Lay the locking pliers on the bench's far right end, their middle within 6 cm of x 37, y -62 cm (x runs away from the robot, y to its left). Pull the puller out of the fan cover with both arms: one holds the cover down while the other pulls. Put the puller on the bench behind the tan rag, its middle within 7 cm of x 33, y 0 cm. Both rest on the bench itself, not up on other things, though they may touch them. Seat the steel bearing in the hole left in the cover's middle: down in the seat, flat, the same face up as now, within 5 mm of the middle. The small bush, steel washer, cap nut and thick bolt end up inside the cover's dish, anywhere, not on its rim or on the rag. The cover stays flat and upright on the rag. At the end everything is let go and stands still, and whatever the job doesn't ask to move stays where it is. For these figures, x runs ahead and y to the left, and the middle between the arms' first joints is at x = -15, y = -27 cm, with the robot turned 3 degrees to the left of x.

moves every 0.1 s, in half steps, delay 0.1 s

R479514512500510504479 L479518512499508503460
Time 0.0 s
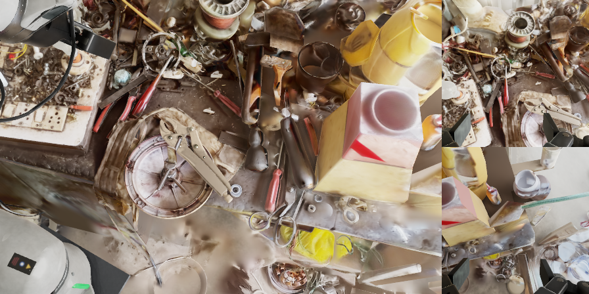C566 R603654286524587543588500452089e520608158 L447655369524588541586500450089e390608229

R457526523500518511479 L460536524497514503460
R436536535499526515482 L441552536498520505460
R446530532498522511493 L448544533500516504469
R445532534499524513500 L453542533500516504480
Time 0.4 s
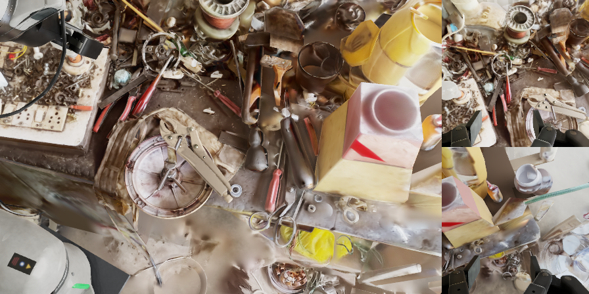C566 R598657288523589540583503445068e520607159 L443660371526589538583500444062e390606231

R440536538499528515500 L455538533500516504489
R433540543500530517500 L453538533500516506500
R426544548498532518500 L449542535500516506500
R425546550499534520500 L447542535500516506500
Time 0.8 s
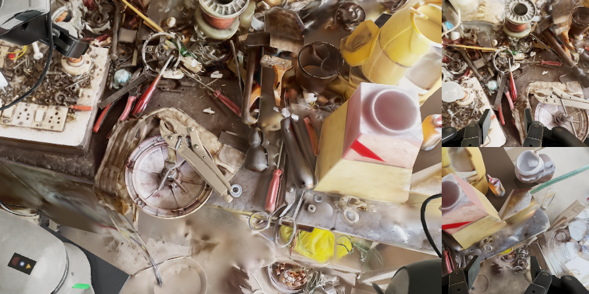C566 R589663292522591536575508434068e519605162 L436666375527590535578500438046e389603235

R428544552499534520500 L447542535500516506500
R428544552501534519500 L446542538500518506500
R426544552501534519500 L446540538498518507500
R426542552499534520500 L446538538498518507500
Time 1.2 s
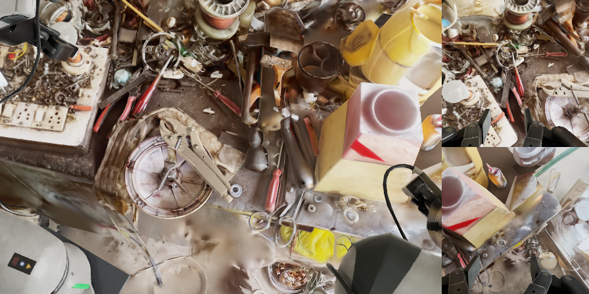C566 R578670298519593532562514422068e519601166 L429673378528591531573501432046e388599241

R424542553499534520500 L448536542498518507500
R423542556499534520500 L448534544498518507500
R423540556499532520500 L452534542498518507500
R421540556499534520500 L453534544498520507500
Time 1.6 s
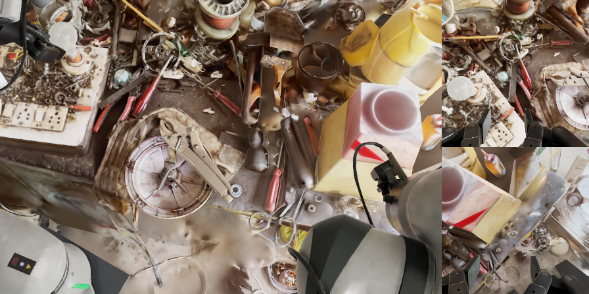C566 R567677304516595528546518413068e519597172 L421680382529592528567501426046e388594247

R419540557500534522500 L453536544498520507500
R421540556500534522500 L453536544498520507500
R419542557498534522500 L451536545498520507500
R419542557498534522500 L451538545498520507500
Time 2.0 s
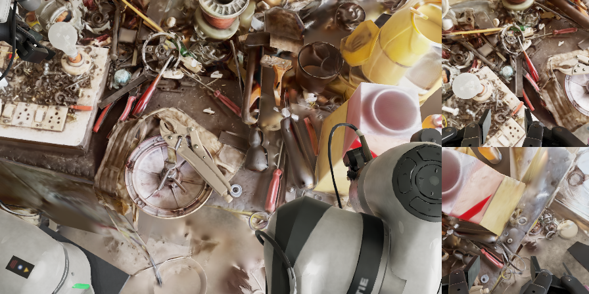C566 R556683310512596525529521407068e520592179 L415686386529593524560502420046e387590256

R422542558498534522500 L451536545498518507500
R422542558498534522500 L448538544498518507500
R422544560498536522500 L448538544498518507500
R424542559497534520500 L450538543498518507500
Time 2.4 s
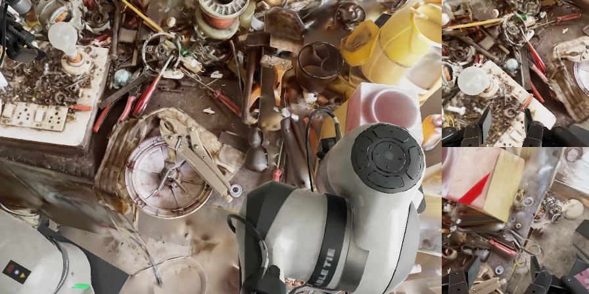C566 R544690316506597523512522403068e522588188 L408692390529593520553502415046e387587265

R422542560497536520500 L451538545498520507500
R421544561498536522500 L453538546498520505500
R420542559498536522500 L453538546500518504500
R420544559499536524500 L454538548500518504500
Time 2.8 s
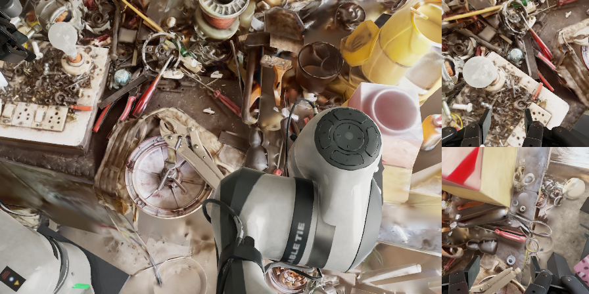C566 R533696322502598521493521402068e524584199 L400699394529594516545502411046e387585275

R418544560499536524500 L452540547498518507500
R420544559499534524500 L453540546498518507500
R421544556499534524500 L457552551497522510500
R423546556499534524500 L465562548497522508500
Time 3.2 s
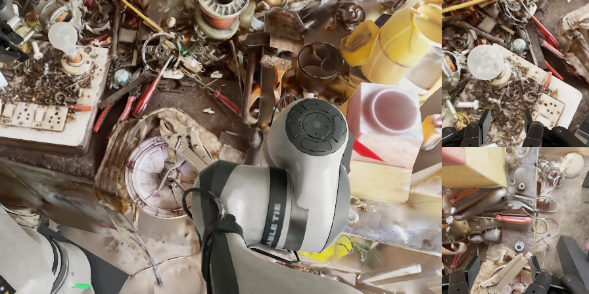C566 R522703328497598521475519405068e527582210 L394706398529595513537501407046e390583287

R445532545498526518500 L471550546498518511500
R445534545498524518500 L469534546501516515500e550500584
R462520536499518513500 L469528542500516517500e489514554
R472512528500512511500 L481516535502512510500
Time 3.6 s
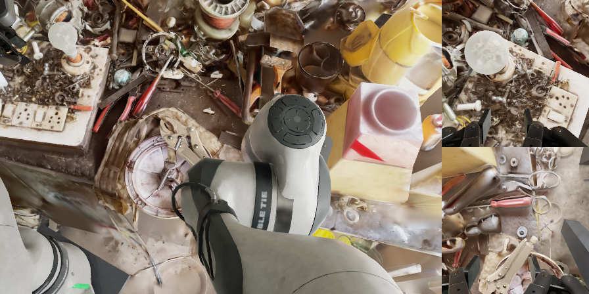C566 R514709333492597521461516409068e532581221 L391714402527596508529500404046e397583302

R465522533501516513500 L497540531501514502500
R453534540499524515500 L511564534499516498500
R438546545498528518500 L525584542499518496500
R442538539499522520500 L530570540499514492500
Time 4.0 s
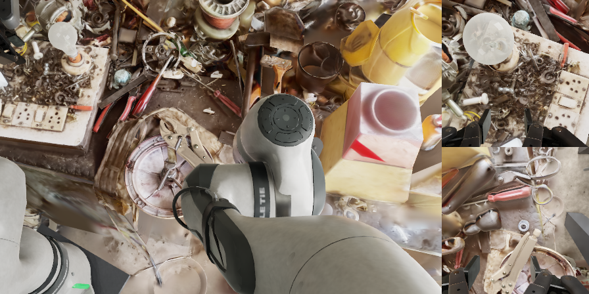C566 R510713336491597522453515413068e538582229 L388720405520598505519501402046e393585307

R437544542497526525500 L526548535500506489500
R438550545497530527500 L515524528501502491500
R436554546497530525500 L502508523
R445548534497524520500 L499502520
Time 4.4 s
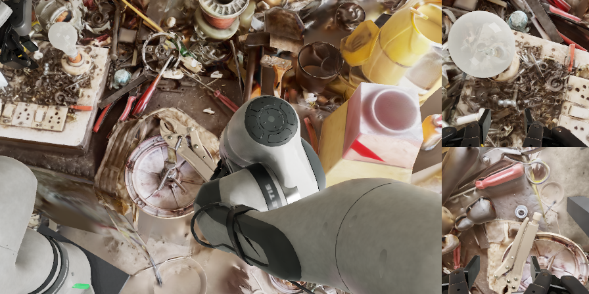C566 R503719341486596523442511420068e549585242 L392727407524597503514500401046e383590311

R450542532498520516500 L498500518
R459534533499518513500e482526552 L500500517
R464528533500518511500e471522541 L501500515
R468522529499516509500 L502502510
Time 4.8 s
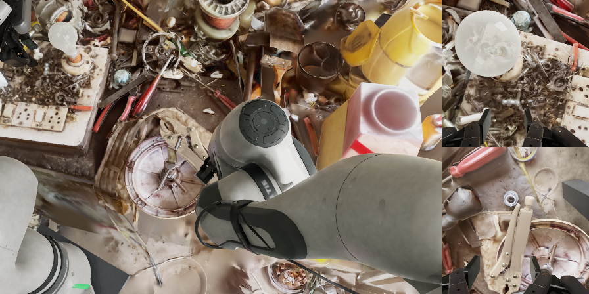C566 R497726344481595523433504426068e552589252 L391727409524597504514500401046e382591312

R471516524501514508500 L501502504
R477512524501512508500
R483512522501512508500
R485512521500512506500e469510514
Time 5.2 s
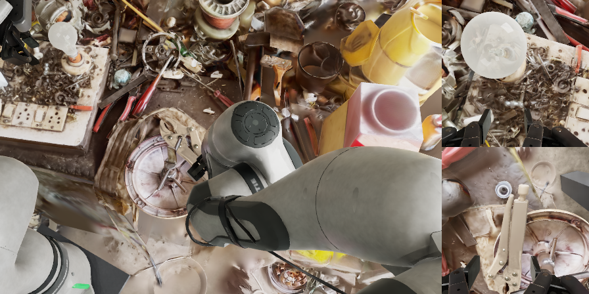C566 R493729346479595524429502429068e548591256 L391727410525597504515500401046e380592313

R483512522500512506500e464508512
R479508519502508506500
R483502517
R493500516
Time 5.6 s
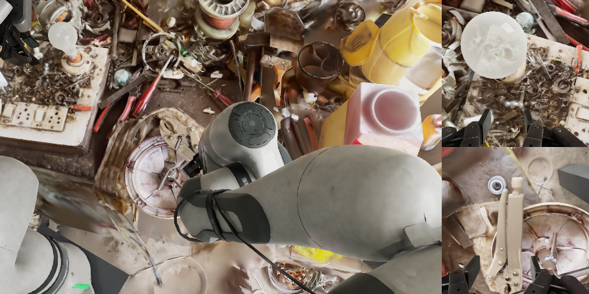C566 R491731347478594524426500433068e545592258 L392727410525597504515500401046e380592313

R501500515
R501500515
R501500513
R497500510
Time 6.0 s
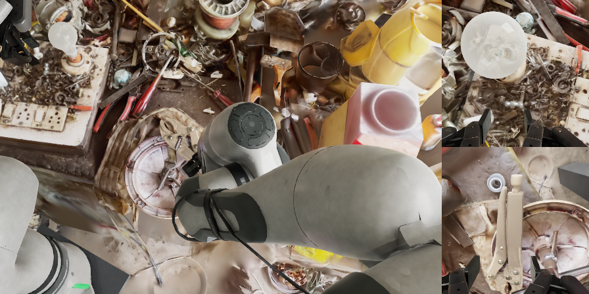C566 R491731348477594525425500434068e544592258 L392727410525597504515500401046e380592313

R496500506
R497500503
hold
hold
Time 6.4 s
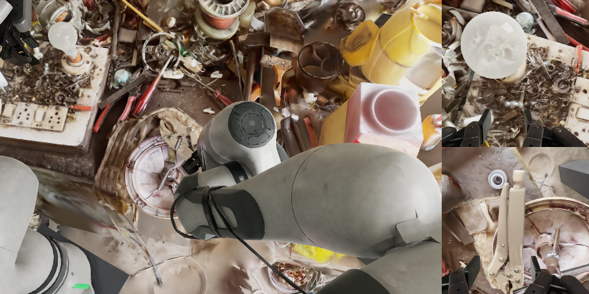C566 R490731349477594526425500434068e544593258 L392727410525597504515500401046e380592313

hold
hold
hold
hold
hold
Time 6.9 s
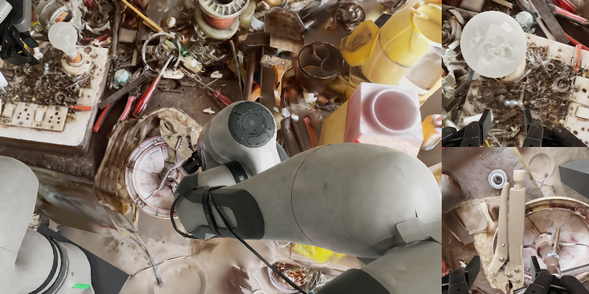C566 R490731349477594526425500434068e544593259 L391727410524597504515500401046e381591313

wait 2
R506506493 L509522495500496500500
R510514487499502498500 L516544492500492500500
R510514487 L514542492500492500500
R503526492 L516546498502494499500
R497536497e472514517 L515544505
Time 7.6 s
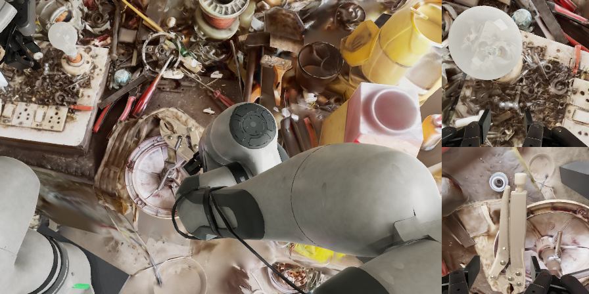C566 R491732348478594526425500434068e543593259 L392730408523597502517498401046e381592313

R496532500e469514514 L512536508
R490534502 L511534511506498498500
R488528507 L510530509506498498500
R491524510 L508528510506498498500
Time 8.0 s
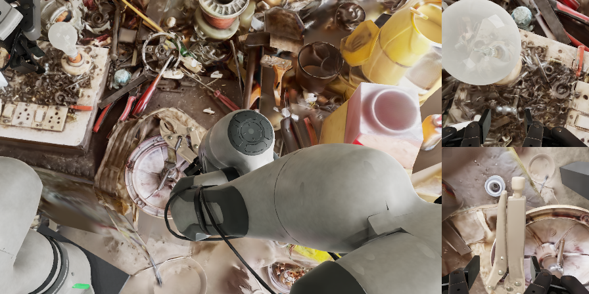C566 R491737348478594525425500434068e540595261 L393733408523597502518498402046e380593315

R494522511 L508528510
R495522510 L508528510
R495520510e479514512 L510528509
R493518509e478512511 L510526509
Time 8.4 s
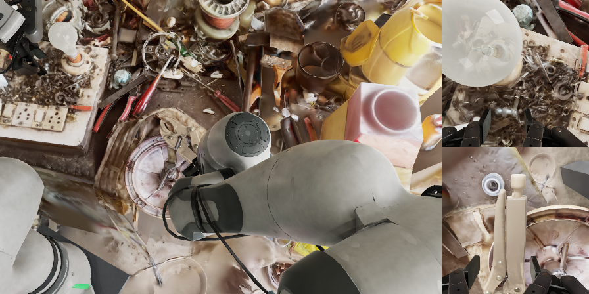C566 R490740349478594525425500434068e538597263 L394735408523597502518498402046e379594316

R490514508 L510526509
R490510506 L508524510
R494510507 L507524508
R498508505 L507522508
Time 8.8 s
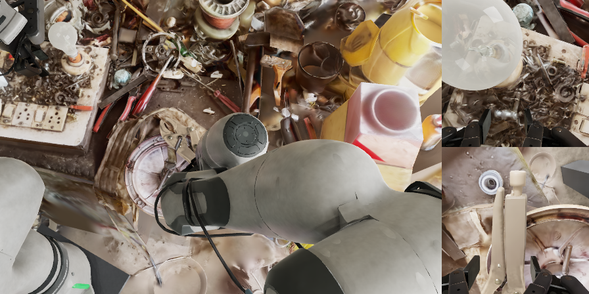C566 R489742349478594525425500434068e536598265 L394736408523597502518498402046e378595317

R498508505 L507522508
R497506503 L506520510
R497504503 L505520509
R497502503 L505518509
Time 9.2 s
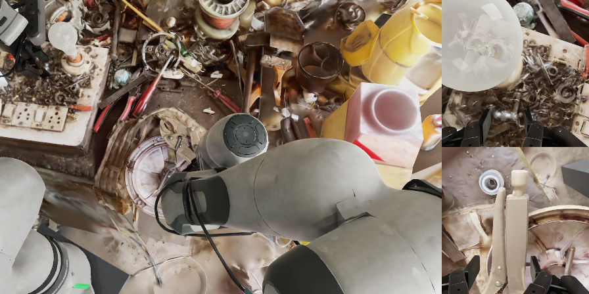C566 R489743350478594526425500434068e536599265 L394737408523597502518498402046e378595318

R497502503 L505516509
L506516510
L506516510
L507514506
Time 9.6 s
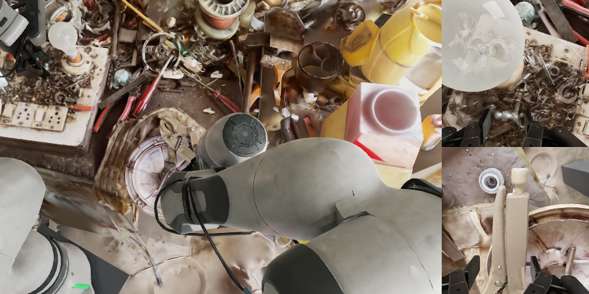C566 R489744350478594526425500434068e536599266 L394738408523597503518499402046e377595318

L505510502
L503506501
hold
hold
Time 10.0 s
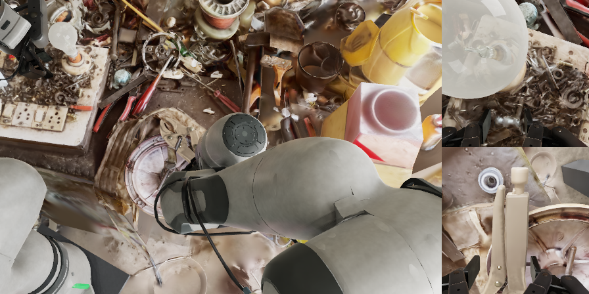C566 R489744350478594526425500434068e536600266 L395740409524597505519500402046e376597319

hold
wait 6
R500500500500500500460 L497498499498500501460
R500500500500500500460 L497498499498500501460
R500500500500500500460 L497498499500500500460
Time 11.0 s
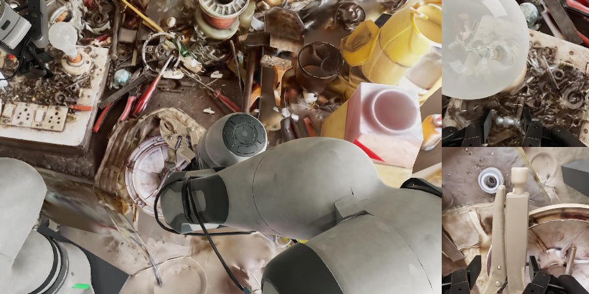C566 R489744350478594526425500434059e536600266 L395739409524597505519500402039e376597319

R499498498500500500460 L499500498500500500467
R502498499500502500460 L499500498500500500469
R502500499500502500460 L499500498500500500469
R502500499500502500460 L499500498500500500469
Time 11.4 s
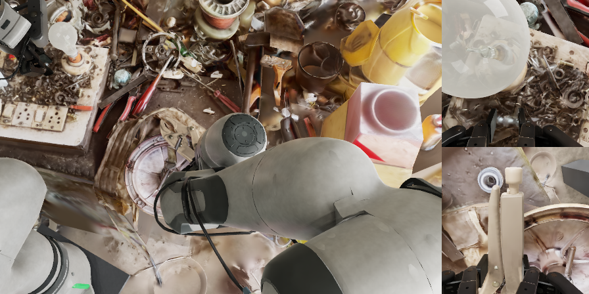C566 R489744350478594526425500434046e535600266 L395739409523597505519500402031e377596319

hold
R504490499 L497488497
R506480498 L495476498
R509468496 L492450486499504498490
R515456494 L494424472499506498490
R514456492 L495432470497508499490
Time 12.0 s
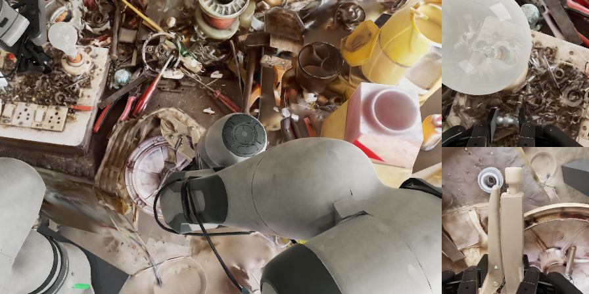C566 R489744350478594526424500435046e535599265 L395736410524597506519501402031e377595317

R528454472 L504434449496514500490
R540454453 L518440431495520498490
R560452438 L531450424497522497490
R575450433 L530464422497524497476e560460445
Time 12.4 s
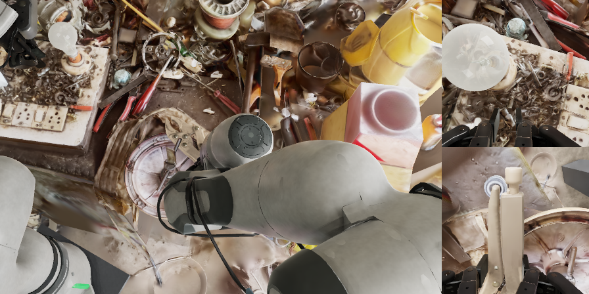C566 R492742348478594526424500436046e538597263 L396727405526596504514500401020e382590310

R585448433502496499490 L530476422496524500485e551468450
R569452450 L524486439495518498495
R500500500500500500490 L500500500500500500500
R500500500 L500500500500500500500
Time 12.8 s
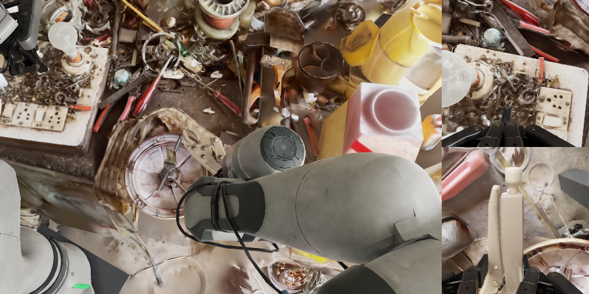C566 R503740341478595524424498436046e545593259 L399723397525597500505499400000e389585303

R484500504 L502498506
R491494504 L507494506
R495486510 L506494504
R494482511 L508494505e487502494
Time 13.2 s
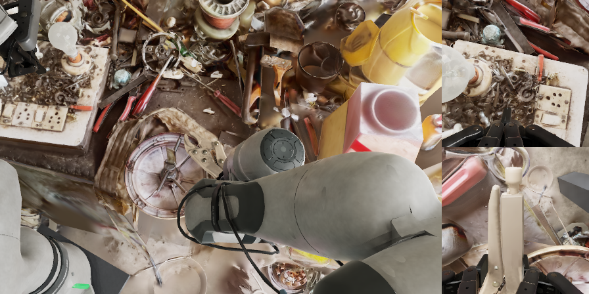C566 R503742340478595522424498435046e544594260 L398724396525597500506499400000e391585304

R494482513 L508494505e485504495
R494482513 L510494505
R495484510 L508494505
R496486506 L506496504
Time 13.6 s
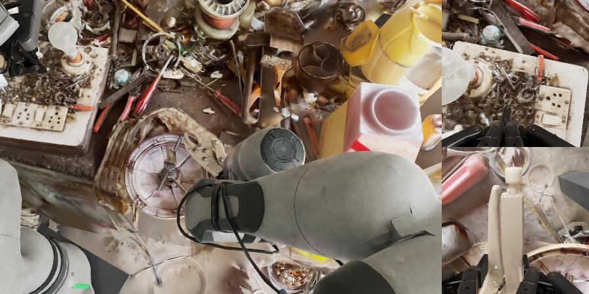C566 R503741341478595523424498435046e544594260 L399723397524597500505499400000e391585304

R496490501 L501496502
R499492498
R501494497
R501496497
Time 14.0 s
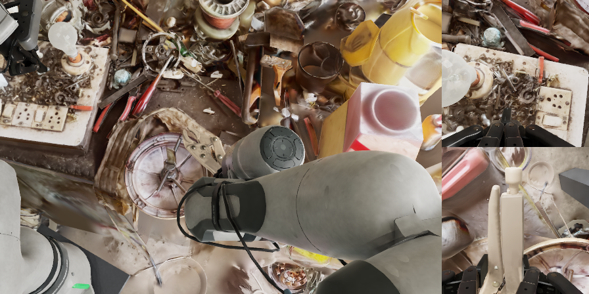C566 R502740342477594524424498436046e545594260 L399723397525597501505499400000e390585303

R502496495
R502498495
R502500493
R502500493
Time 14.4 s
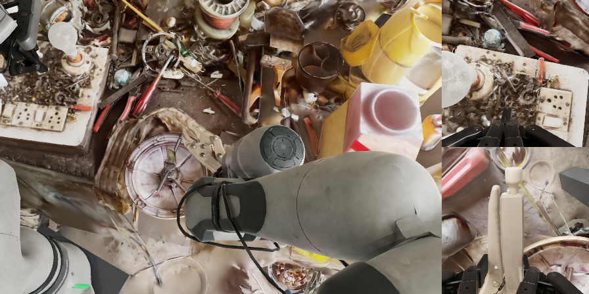C566 R502740342477594525424498436046e545593259 L400723397526596501505500400000e388585303

R502502493
R502500495
hold
hold
hold
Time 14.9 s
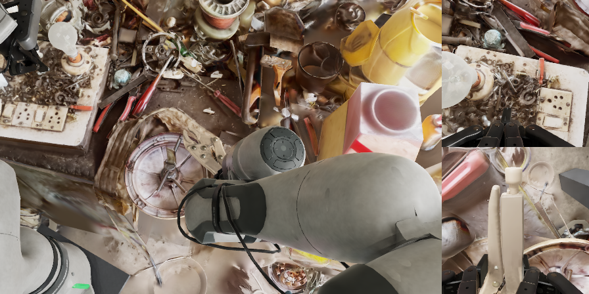C566 R502740341478594524424498436046e545593259 L400723397526596501505500400000e388585303

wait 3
R507484491500498500490 L486504503499514498540
R516466481502496499490 L474506506499530496540
R541462467502494499490 L475506508500534494540
R566464453501492497490 L484506513500532489534
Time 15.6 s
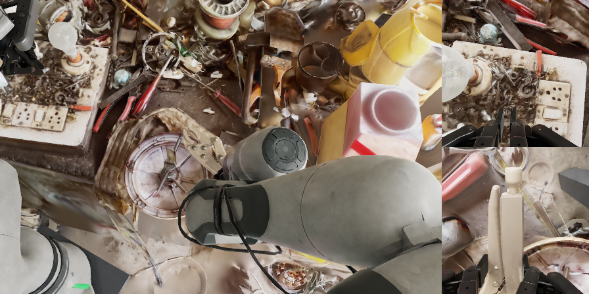C566 R503738340477594525424498435046e546592257 L396723397524597498498499400017e388586304

R583472444501490497490 L494508513501528487524
R571482455501492497490 L504508509501522487515
R569484456501492497490 L506508510501522487506
R566482455501492497490 L504508511502524489500
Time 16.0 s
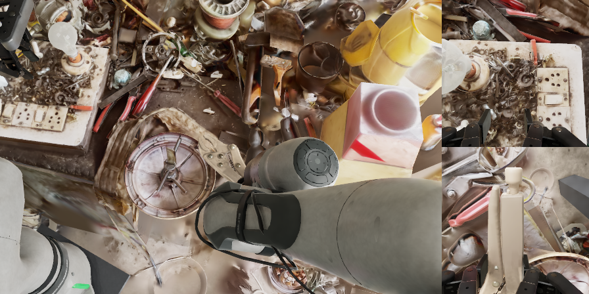C566 R513734333477594524425499434046e552587249 L393723398525597496487499401046e383588305

R570478454502490499490 L502508512502526489500
R556480468502492499490 L504508511500520489500
R561478468502490499490 L504510511500522489500
R561476468502490499490 L503510514500524489500
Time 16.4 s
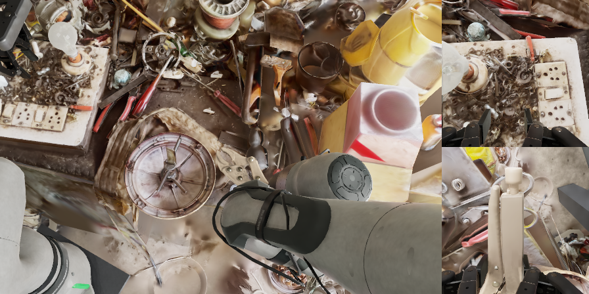C566 R523732325476594523427498432046e555584241 L392724399526596493479499402046e379590306

R566472466504488500490e313488411 L503510514502526489500
R556474478504490500490e312494425 L505510513502520489500
R567476474504486500490e307502427 L505510513502520489500
R580476469505482502490e306506431 L506512515500522489500
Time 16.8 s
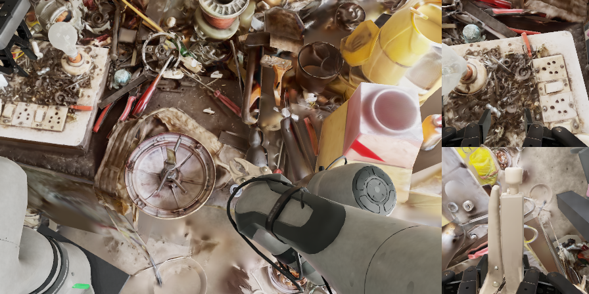C566 R530731319477595522429499430046e552582234 L391724400527596491470500405046e376592307

R595472463506476504490e311510432 L506512517500526489500
R587466475508478505490e318512435 L508512516501522491500
R600458476512470508490e329512440 L508512516500522489500
R612450478514464509490e337510445 L508512514500524489500e457536517
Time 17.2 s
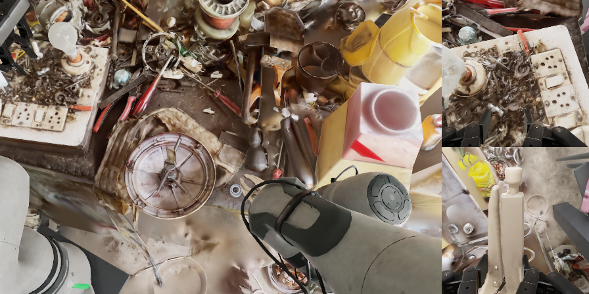C566 R537734312478596516432496427046e549581232 L390724401527595489462500407046e373594308

R623446480516458509490e344510451 L505512518500526489500
R607440495520462507490e342510456 L506512517500520489500
R611434498523458508490e353508463 L509514518502520489500
R607430506524456508490e361506472 L509516518502524489500
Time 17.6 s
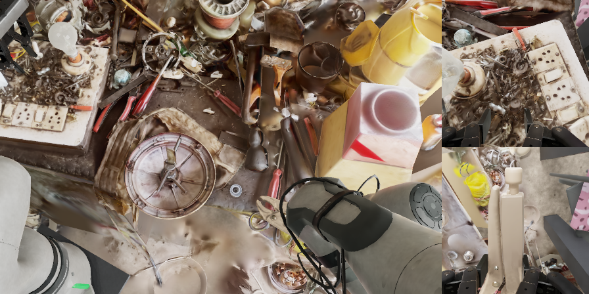C566 R549737303474596509441491420046e551581230 L389725402528595486454500411046e370597310

R599428513526456507490e371506481 L509516518500526489500
R562428534527468503490e361506490 L508514516500522489500
R556430540526466501490e370504501 L507514519500526489500
R560434539526462501490e384504511 L506516521500530489500
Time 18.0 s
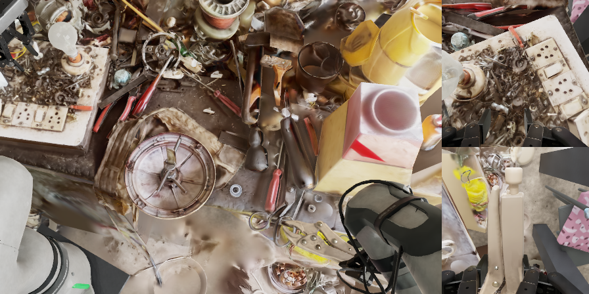C566 R564737295469595504455489411046e555581228 L389725404528595484447502416046e367600312

R578436534524458501490e401502517 L505516524500534489500
R569436544524468501490e400502519 L509516522500528489500
R579440542523468500490e417502524 L509516522500530489500
R585444538523464498490e435502527 L507518523500532489500
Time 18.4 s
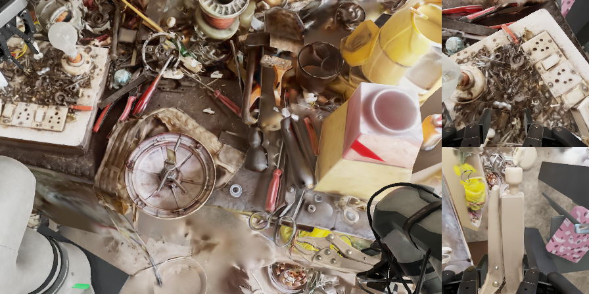C566 R571736290466594501469490405046e557581227 L388726406528594480437502423046e365603315

R598448531521460498490e453502529 L506518526499536487500
R589450536521470498490e453502529 L507518523500528489500
R601454534521472498490e471502526 L509516518500520489500
R610456530520468497490e489502521 L509516512501512491500
